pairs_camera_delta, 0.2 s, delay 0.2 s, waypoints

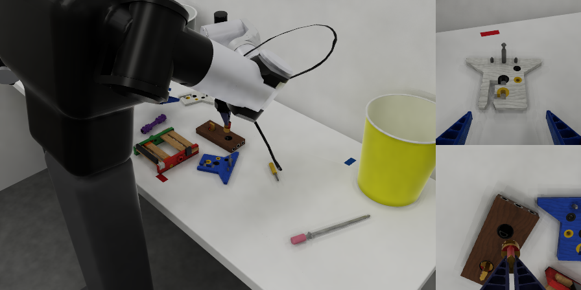R 29 -67 1267, 8 73 68, -28 67 -69, 7. L -154 -174 1475, 84 5 54, 44 52 -73, 79. Camera 822, -1 -78 -62

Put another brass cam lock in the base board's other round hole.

R: position x=+4 y=+13 z=+26 rotation rx=-7.4 ry=+10.3 rz=+2.2 grip=-7 | L: position x=-4 y=+3 z=+12 rotation rx=+3.0 ry=+1.0 rz=-0.9 grip=+1
